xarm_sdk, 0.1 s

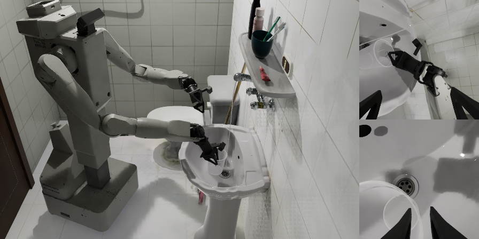R 836 -13 114, 55 6 -83, 0 -100 -7, 23. L 674 182 319, 68 -68 -28, -4 -41 91, 89. Camera 1200 -1402 1368, -32 76 -56, 92 39 0
right.set_servo_cartesian([835.9, -13.4, 114.2, -174.9, -33.6, -2.9])
right.set_gripper_position(222)
left.set_servo_cartesian([673.9, 181.5, 318.6, 106.9, -17.9, 39.5])
left.set_gripper_position(841)

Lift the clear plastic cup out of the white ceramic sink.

right.set_servo_cartesian([835.9, -12.2, 114.5, -175.5, -33.7, -2.1])
right.set_gripper_position(107)
left.set_servo_cartesian([673.4, 180.2, 316.9, 107.1, -17.9, 39.4])
